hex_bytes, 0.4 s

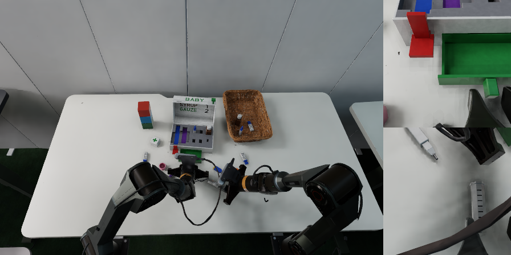R 135 907 327, -51 81 28, 49 0 87, 36. L -2 943 421, 7 68 73, 100 1 -10, 25. Camera 963, 1 84 55, 100 -1 0

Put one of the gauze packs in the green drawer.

800800800800800800A217FA7FC7EF800800800BBC
